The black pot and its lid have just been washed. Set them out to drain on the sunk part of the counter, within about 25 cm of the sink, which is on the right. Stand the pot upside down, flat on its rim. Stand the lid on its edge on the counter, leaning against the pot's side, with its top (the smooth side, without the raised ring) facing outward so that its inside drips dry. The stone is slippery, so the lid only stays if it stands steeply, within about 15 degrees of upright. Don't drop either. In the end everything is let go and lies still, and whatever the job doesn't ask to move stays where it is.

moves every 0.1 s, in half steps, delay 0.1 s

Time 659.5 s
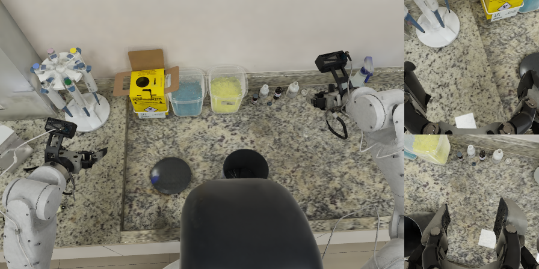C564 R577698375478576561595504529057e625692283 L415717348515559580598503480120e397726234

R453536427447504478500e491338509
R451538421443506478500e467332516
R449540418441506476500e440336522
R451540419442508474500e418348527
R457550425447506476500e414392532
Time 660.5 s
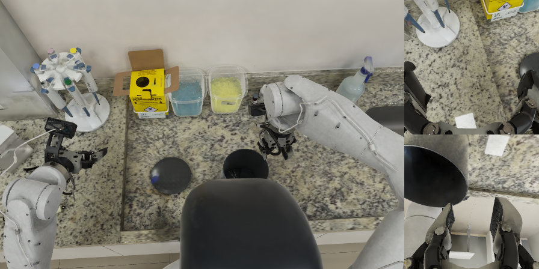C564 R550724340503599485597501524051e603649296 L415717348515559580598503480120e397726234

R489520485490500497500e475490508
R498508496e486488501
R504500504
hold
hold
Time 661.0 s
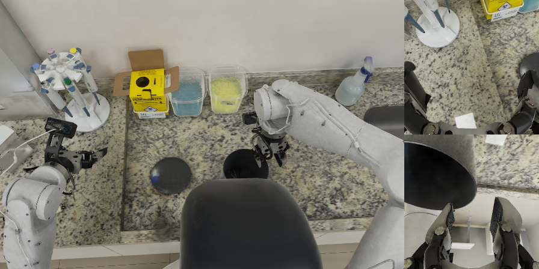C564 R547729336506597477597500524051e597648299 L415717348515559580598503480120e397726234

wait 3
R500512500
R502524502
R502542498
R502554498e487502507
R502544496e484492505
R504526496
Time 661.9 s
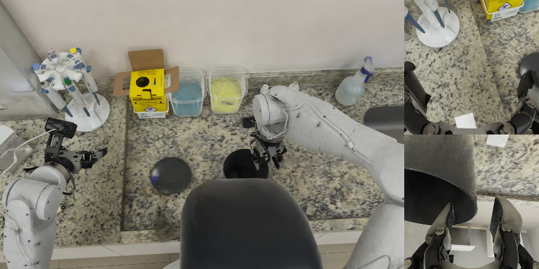C564 R547738337505597477597501524051e596650300 L415717348515559580598503480120e397726234

R502510498
R500506496
R500502496
R500502496
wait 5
R500500500500500500460
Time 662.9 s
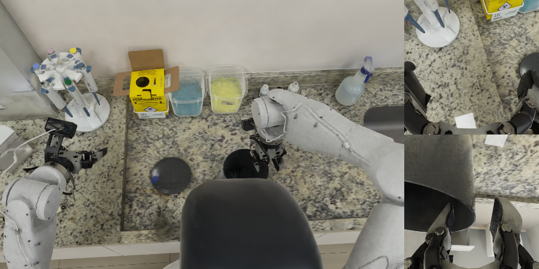C564 R547740336506597477597500524051e595650301 L415717348515559580598503480120e397726234

R500500500500500500460
R500500500500500500463
R500500500500500500482
hold
hold
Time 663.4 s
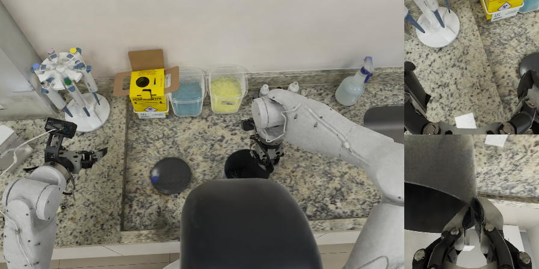C564 R547740336506597477597500524004e595650301 L415717348515559580598503480120e397726234

hold
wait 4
R500484498506502500497
R502468496514502503497
R516468501528502508497
R530476506540502509497e574474439
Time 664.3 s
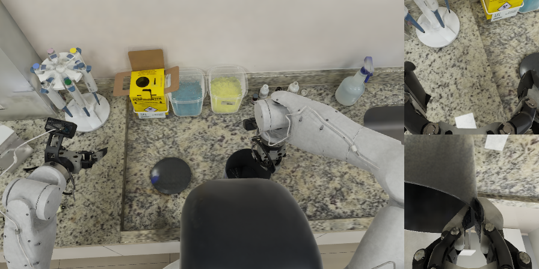C564 R548737336504599484597499522004e600648297 L415717348515559580598503480120e397726234

R538480505542502509497e583484431
R542482503542504509497
R542488503541504511497
R540490503541504511497
R538500507544504509497
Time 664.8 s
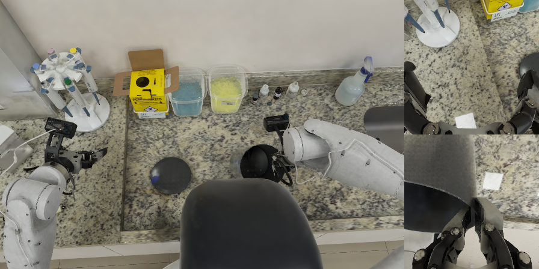C564 R557734338497598519598499519004e618647282 L415717348515559580598503480120e397726234

R538508509544504507497
R536514504542506509497
R536516506542506509497
R536520506542506509497e543582427
R536522506540506509497e535598420
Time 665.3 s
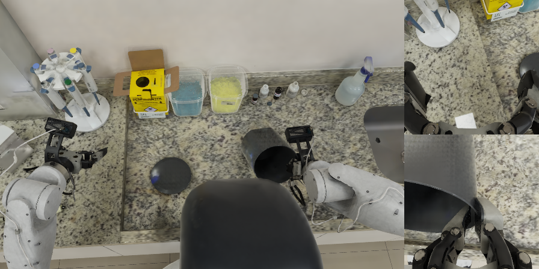C564 R569737342493580560599499514004e636666262 L415717348515559580598503480120e397726234

R530530508540506507497
R523540510542506507497
R522552503540504507497e499600428
R522560501540504507497e494574445
R528564506540506505497
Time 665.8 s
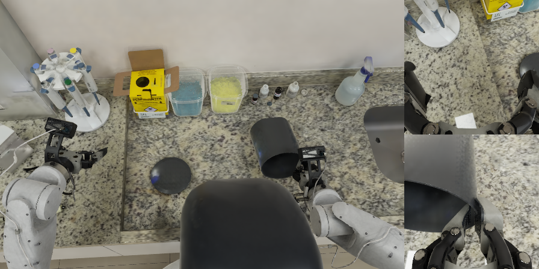C564 R576744346492548587600499510004e640691243 L415717348515559580598503480120e397726234

R528564506538506505497
R520552507528506504497
R514546505516504503497e470570464
R506524506510502501497
R506514502
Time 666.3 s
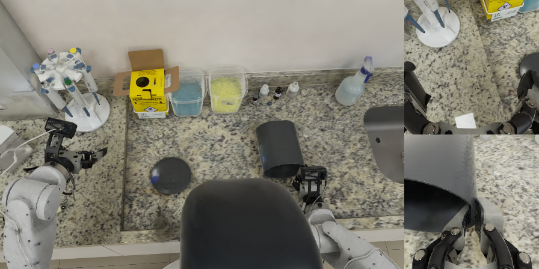C564 R580758348494525597600500507004e635708234 L415717348515559580598503480120e397726234

hold
hold
hold
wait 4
R500500502500500500523 L500500500500500500460
R500500500500500500523 L500500500500500500460
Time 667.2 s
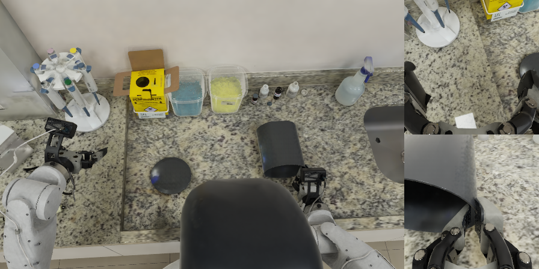C564 R581759348495523597600500506007e633711233 L415717348515559580598503480114e397726234

R500500500500500500516 L500500500500500500463
L500500500500500500482
L500500500500500500493
hold
hold
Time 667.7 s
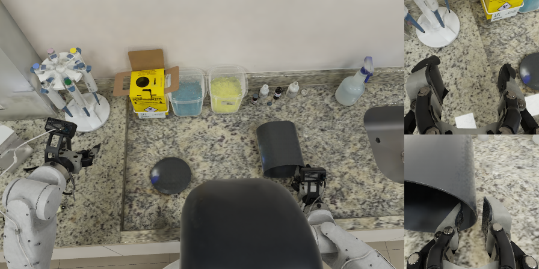C564 R581759348495523597600500506025e634710232 L415717348515559580598503480071e397725234

hold
R501500488 L518504501496502496500
R502500474 L536508504493504491500
R511498459492496503500 L570516509485506481500e474472524
R519498449486494505500 L596522510480508475500e472466536
R528494468478492505500e523416486 L604528511478510476500
R533498486467490508500e509442460 L609526513478510474500
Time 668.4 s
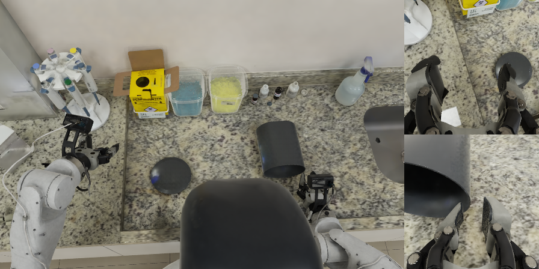C564 R584758340491530595600503508025e637700230 L431721349527565571596485476071e395722240

R538490503469490510500 L613524516478510470500e506490561
R542488507469492510500 L613522516476512470500e506486559
R533490520469492508500 L605526513476510474500
R522490534471494508500 L611524513478510472500
R509490541471492508500 L613524512478510470500e536508555
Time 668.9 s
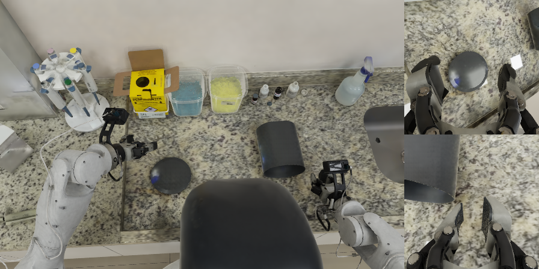C564 R590758341478557580597517514025e638692226 L459728353550568553586456475071e399723255

R505490544471490510500 L611524513476510470500e537504553
R505490546473490510500 L607526513476510474500
R507492547471490508500 L613524514476510472500
R505494544469490508500 L613524514478510470500
R505494544471490508500 L611526513478510470500e561510540
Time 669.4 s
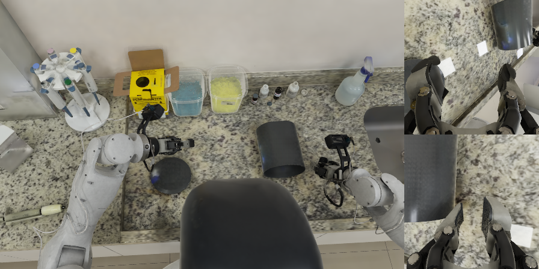C564 R591758349466573560594530516025e641687242 L486734355570562535571432479071e411726267

R505496542471490508500 L609528511476510472500e561504540
R505498542469492508500 L607530513476508474500
R500502536467492508500 L607534515478508474500
R494506532469490508500 L605540515480508475500
R486510525469490508500 L603544515480508477500
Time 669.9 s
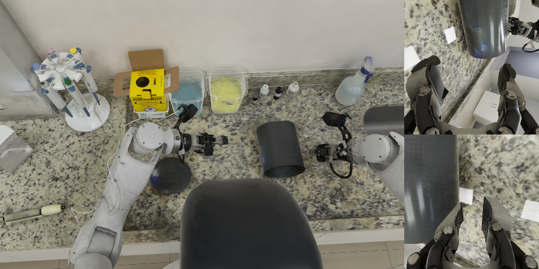C564 R590757358454582533589544514025e636675266 L514741358586547517549414490071e429729276

R483512521467490508500e450506587 L603546513478508476500
R479512521467490508500e444518584 L605540513483506483500
R477514520469492510500 L605534511489504489500
R483512517478494507500 L580518507494502496500
R491510513486496503500 L554510504
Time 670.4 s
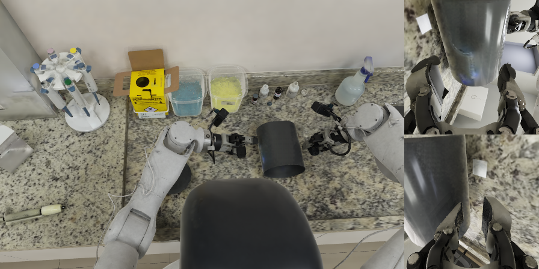C564 R585759362444583502583556507025e622677289 L543752362594532506532405501071e452724285

R496506506494500502500 L524504504
R498504504 L508502501
hold
hold
hold
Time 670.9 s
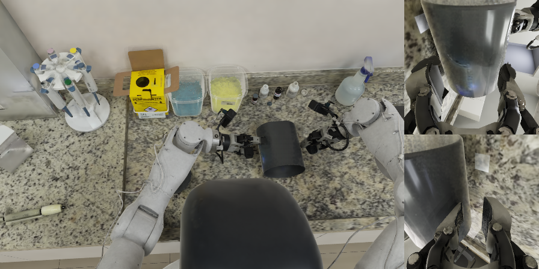C564 R584760364443582498582557505025e618679294 L547753362594533506532405502071e456722287

hold
R492498499500500500475 L506500500
R488498501500500500475 L510500501
R486498501500498502487 L514498501
R486500499 L514500501
R486500499 L514500501
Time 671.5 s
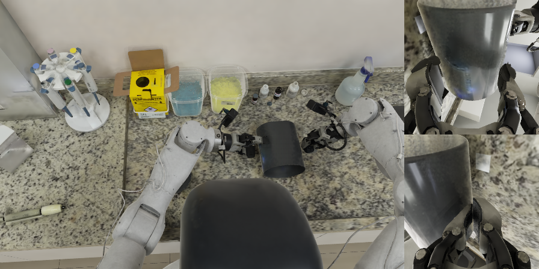C564 R582760364443582498582557505000e617679294 L549753362594533506533405502071e457721287

R490500499 L510500501
R490500499 L510500501
R488500499 L510500501
R486498499 L512500501
R488498499 L512500501
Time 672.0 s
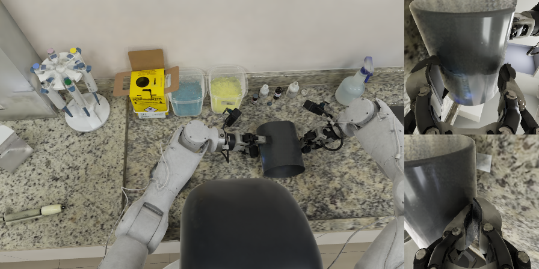C564 R580760364442582498582558505000e617679294 L552753363594533506533405502071e459720288

R486498499 L512500499
R500500500 L500500500
R500500500500500500500 L500500500
hold
hold
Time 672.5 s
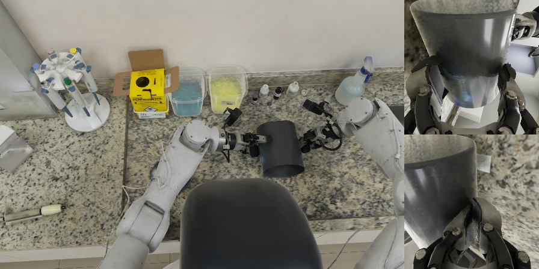C564 R579760364443582498582557504000e617678294 L552753363594533506533406502071e460719289

hold
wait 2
R496500498 L504500498
R500472498514500501500 L512472497514500501500
R504444498530500502500 L518446493530500502500
R512442497536500504500 L529446486538500501500
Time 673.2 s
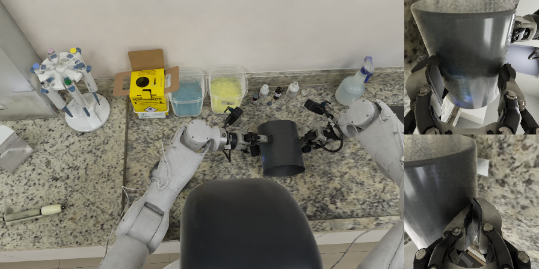C564 R580759364444583501583556506000e619677292 L553752364594534507534406499071e460719288

R516458493536498504500 L537462480538500501500
R519466489536498504500 L542472477536502500500
R517464491538498507500 L540472479536504500500
R517464489538496507500 L540472479538504503500
R517466489536496504500 L540474479538502503500
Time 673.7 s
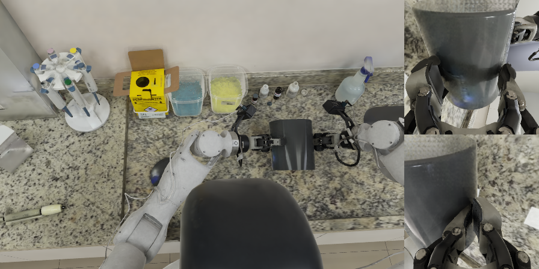C564 R588748363443576532582551526000e634675271 L561742361593531520536413465072e458726283

R519472489536498504500 L542480477536502500500
R521476487538496507500 L544486475536502500500e496504496
R525482488538496507500 L548494475536502502500e500502498
R527488488536498504500 L548498473538504505500
R527492486534498504500 L548498475536504502500
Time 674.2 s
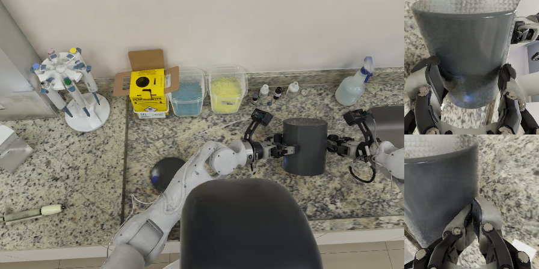C564 R598743362441559555581541543000e640682253 L571739357592525530539431439072e458727281

R529496484534498504500 L550498473536504500500
R529498484536498504500 L552502471536504500500
R529500482536496504500 L552504471534504502500
R527504482534496504500 L548508471534504502500
R527508486534496504500 L546510473536504502500
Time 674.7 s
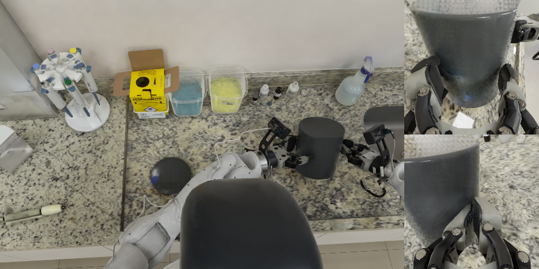C564 R607742360440539570580527553000e641686243 L580739354592517536540453421072e461727280

R525512486534496504500 L544516475536504502500
R525518486532498504500 L544518475536504502500
R525520486532498502500 L546520477536504502500e532482508
R523522486528496500500 L544518477534504502500e534478508
R511520489514496499500 L531510482522504503500
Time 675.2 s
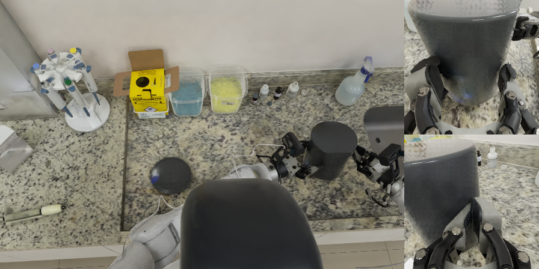C564 R617743357440508579580508560000e640685248 L590744350591505540540485410072e468725280

R503526492508496499500 L523510484514504503500
R500520494512496501500 L521508485514504499500
R499526492508496499500e492514536 L521512485512504501500
R498522494506496500500e492516524 L519508485510504501500
R494512498 L515498489506502498500
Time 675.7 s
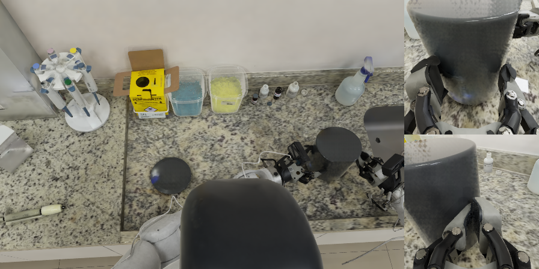C564 R621747356439499580580501561000e639686258 L594749349592502540540497408072e474723280

R488514499 L511500491
R488512499 L511500491
R488514499 L509504489502504500500
R488516499 L507506488
R488514499 L507502488
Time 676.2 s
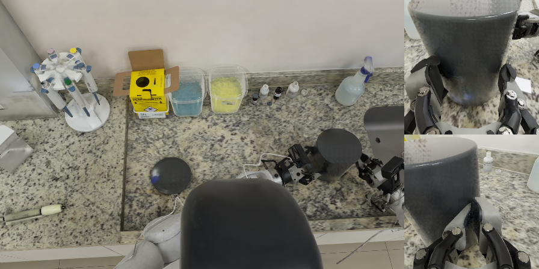C564 R621750356439498579579501561000e638687261 L595750349592501540540499408072e476722280

R488508499 L509502489
R488506499 L509500489
R488506499 L507500488
R488504499 L507500488
R488504499 L507500488
R488506499 L507500488
R488504497 L507500488
R488504497 L507500488
R488504499 L507500488
R488504499 L507500488
R488504497 L507500488
R488504497 L507500488
R494504500 L503500488
R500504500 L499500486
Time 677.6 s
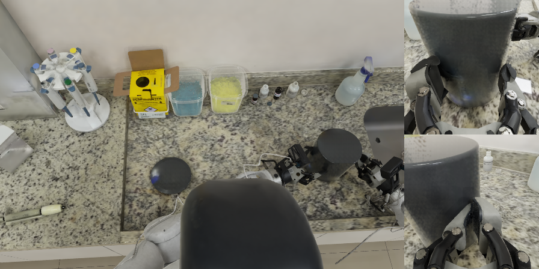C564 R621750356439498579579501561000e637688262 L595751349592501540540499408072e475722280

R526488506 L483498485
R549470509 L467496486498500502500
R549430511507496488500 L439492488491492507500
R536400508511492483500 L421482483487488511500
R516376507519488479500 L413478482487490511500
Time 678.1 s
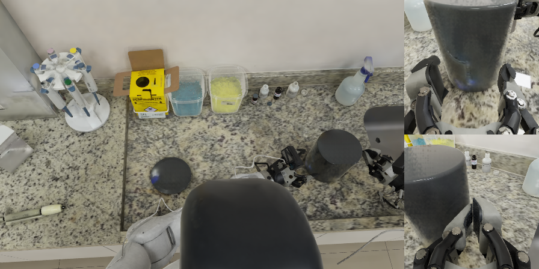C564 R627743356435501576576498565000e638686260 L586750346590508542543498410071e462727280

R494374504524484474500 L413482486485490511500
R452398503526480472500 L412492494485488513500
R418424501526478470500 L412496496485488513500
R394452495524476470500 L412500500485488513500
R392460495524478470500 L410500500485488513500
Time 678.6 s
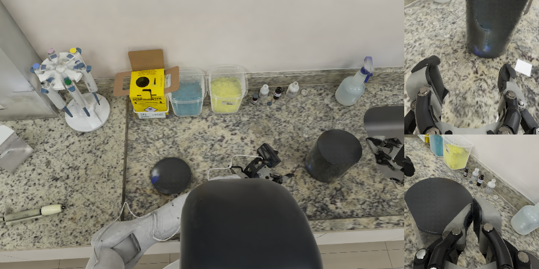C564 R616721356423508563558467575000e641685247 L563749344583526549553492416071e440731277

R388468493522478469500 L410502500485488513500
R388466493522476469500 L412502500487488515500
R389482489520476469500 L412502502487488515500
R389494487520478471500 L412498502485488513500
R389516479518478473500 L410500504485486515500e453492481
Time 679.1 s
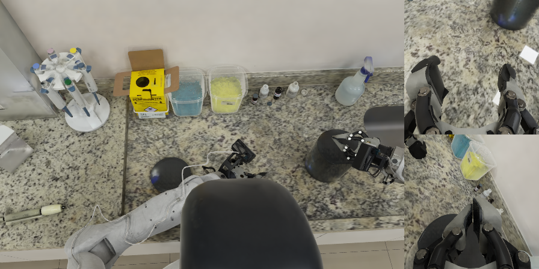C564 R588716354416521549529440575000e641685245 L540751345572544553563488424071e424729274

R391528475518480473500 L410498502487486515500e457492481
R394538473516480473500 L412500500487486513500
R392542473514480475500 L410502502485488515500
R394542473514480475500 L410502502485488515500
R394544471516478473500 L409498508489486515500
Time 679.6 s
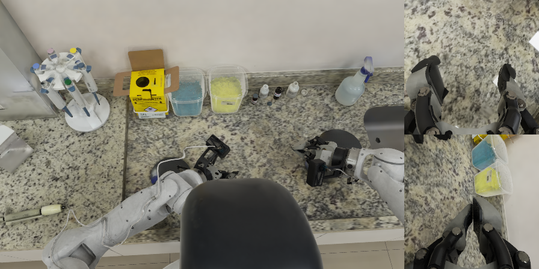C564 R560724349415536539500425567000e640683251 L517752345558562553574487434071e413725271

R394542471516480473500 L409500506487488515500
R392542471514480473500e486502559 L410500504487488515500
R392542469514478475500e479508569 L407498506487486515500e469480488
R392542469514478477500 L410498504487486515500e471482488
R394544471514480475500 L410500504487486515500
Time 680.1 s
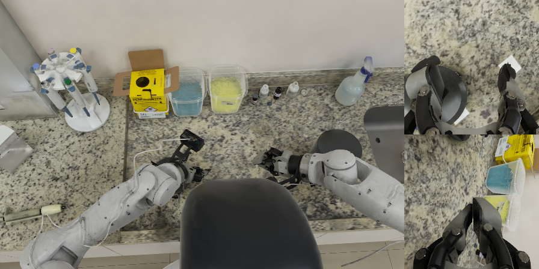C564 R534735342420551531469421553000e636681266 L494753345543576549582490444071e404719268

R391540475516480475500 L410504502485488515500
R395548477514482477500 L411506506487488515500
R399556481511484481500 L409514510487486515500
R403564487509486485500 L411526510487488513500
R406570492509488485500 L413532512489488513500
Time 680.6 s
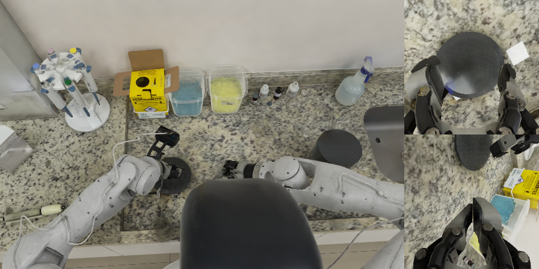C564 R507747338428564527447424537000e621681289 L472757346527587542589494455071e397713267

R410572492509488485500e411540568 L415538508489488513500
R410570492507488484500e408544558 L419538509487490513500e480474497
R432552495505492490500 L437530506489492509500e484474501
R452532499504496494500 L453518507495494508500
R480516505 L478508503
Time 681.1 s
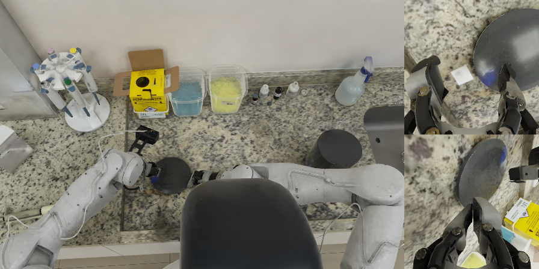C564 R487763335433570525435429526000e602688304 L454765348515593535593499463071e393709265

R494506502 L492502501
R502502506
R502500506
hold
hold
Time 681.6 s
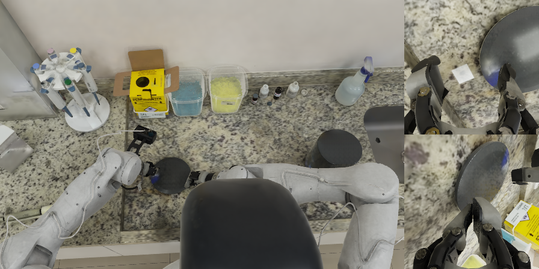C564 R485764336434571525434429526000e599689305 L452765348514593534593500463071e393708265

hold
R500504500500500500540 L498504502500500500460
R502510500500500500540 L498510504500500500460
R502512500500500500535 L500512506500500500460
R502514498500498500515 L502512504500500500462
R500514496500498500505 L502514504500500500474e498492504
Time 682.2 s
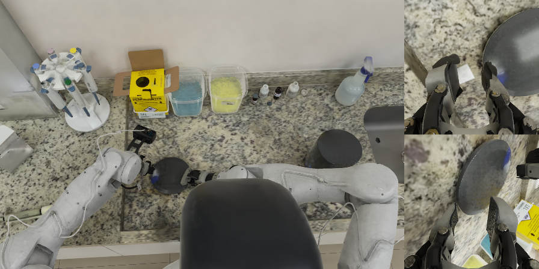C564 R485765336434571526434429526040e599690305 L451767349514593534593500463027e393709265

R500514496 L502512502500500500491e496490506
R500512496 L496510502
R502514498 L498510504
R502512498 L500510502
R500512498 L502510498
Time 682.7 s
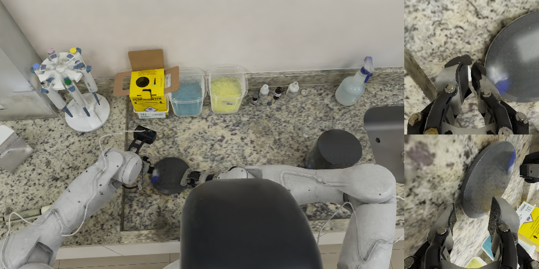C564 R485768336434570526434429525045e598691305 L451769350513593535593500464000e393708266

R500512498 L502512498
R500514498 L502516498
R500514496 L502516498
R502516496 L502516496
R504520494 L502514498
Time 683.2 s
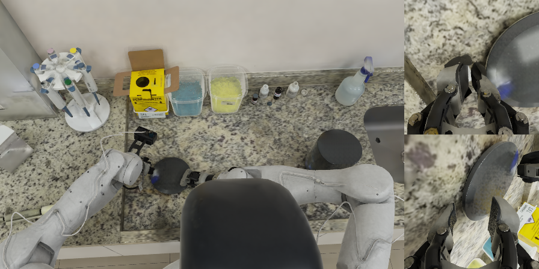C564 R485769337433570526435428525045e598692305 L451772350513593535593500464000e394708266

R500500500500500500500 L500500500
R500500500 L500500500
R500500500
hold
hold
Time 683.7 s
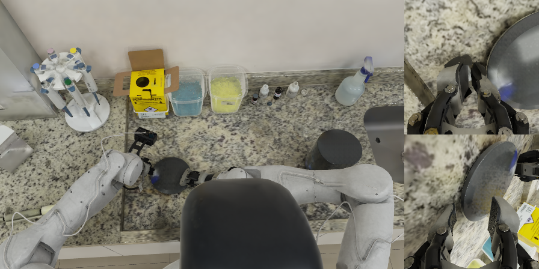C564 R484769337433569526435428525045e597692305 L451773350513593535593500463000e394709266

R496500502
R490498503
R492498501
R490500503
R488500505
